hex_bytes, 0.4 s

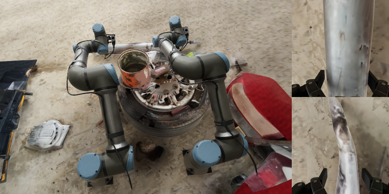R 237 1003 1108, 23 93 30, 6 29 -95, 76. L -343 1011 1069, -3 94 34, 7 34 -94, 88. Camera 1053, -2 86 51, 100 2 0

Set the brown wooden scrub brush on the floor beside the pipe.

8567EF6A6800800800214801809694800800800000
